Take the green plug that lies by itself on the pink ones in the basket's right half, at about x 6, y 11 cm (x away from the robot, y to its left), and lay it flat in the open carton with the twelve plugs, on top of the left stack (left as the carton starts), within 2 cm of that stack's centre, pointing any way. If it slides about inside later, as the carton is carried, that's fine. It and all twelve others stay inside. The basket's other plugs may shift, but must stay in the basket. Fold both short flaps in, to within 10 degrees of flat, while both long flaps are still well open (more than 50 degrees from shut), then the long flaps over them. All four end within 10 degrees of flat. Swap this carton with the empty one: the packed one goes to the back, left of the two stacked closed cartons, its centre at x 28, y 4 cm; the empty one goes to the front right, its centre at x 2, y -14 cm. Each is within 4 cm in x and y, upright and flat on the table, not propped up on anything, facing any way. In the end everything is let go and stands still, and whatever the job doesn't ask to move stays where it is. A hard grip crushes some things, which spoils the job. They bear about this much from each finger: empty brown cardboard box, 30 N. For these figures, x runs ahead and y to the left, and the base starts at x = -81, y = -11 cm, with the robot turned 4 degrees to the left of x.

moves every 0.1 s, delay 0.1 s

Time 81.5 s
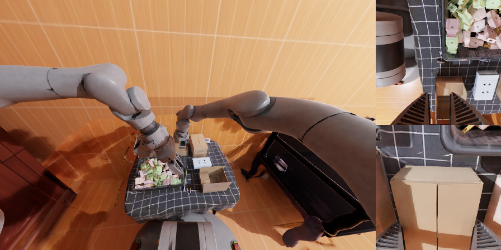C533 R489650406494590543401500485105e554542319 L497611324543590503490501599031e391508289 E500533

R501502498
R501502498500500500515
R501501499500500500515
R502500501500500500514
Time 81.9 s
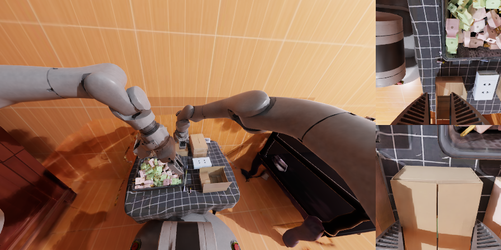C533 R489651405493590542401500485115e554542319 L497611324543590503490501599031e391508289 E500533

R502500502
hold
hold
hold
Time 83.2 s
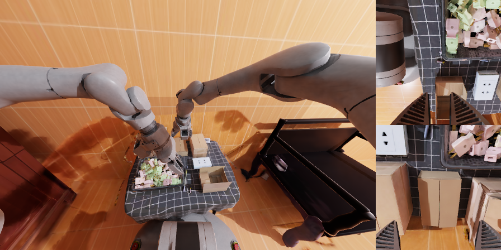C533 R492619392494591541401501484118e568516319 L497611324543590503490501599031e391508289 E500533

R500486501
R500496503
R500497502
R499497502
R499497502
R499497502
R499498501
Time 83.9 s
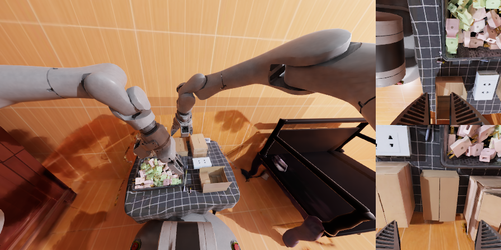C533 R492614391494591542401500484118e570512318 L497611324543590503490501599031e391508289 E500533

hold
hold
hold
hold
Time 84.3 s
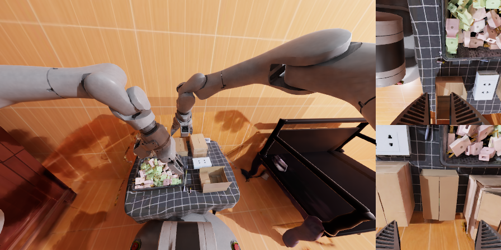C533 R492613391494590542401500485118e570512318 L497611324543590503490501599031e391508289 E500533

hold
hold
hold
hold
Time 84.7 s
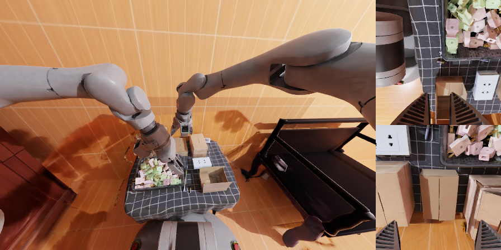C533 R492613391494590542401500485118e570512318 L497611324543590503490501599031e391508289 E500533

hold
hold
hold
hold
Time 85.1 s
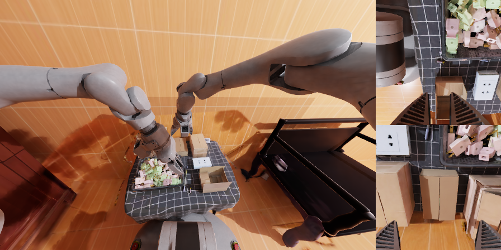C533 R492613391494590542401500485118e570512318 L497611324543590503490501599031e391508289 E500533

done
